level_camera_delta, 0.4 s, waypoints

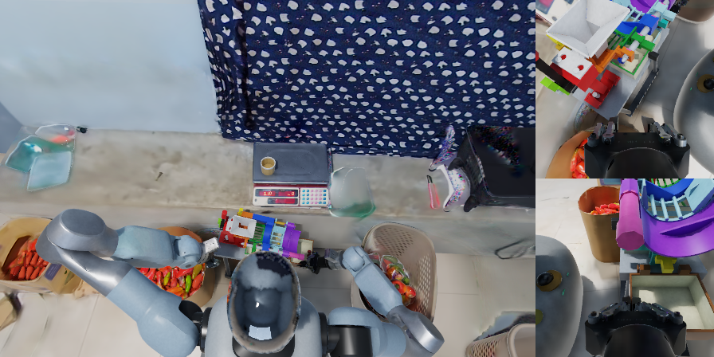R 136 1448 424, -71 69 12, 16 0 99, 3. L -202 1268 407, 20 95 26, 38 17 -91, 41. Camera 1334, 0 85 52, 100 0 0

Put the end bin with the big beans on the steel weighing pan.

R500492500500500499497 L500500500500500500501
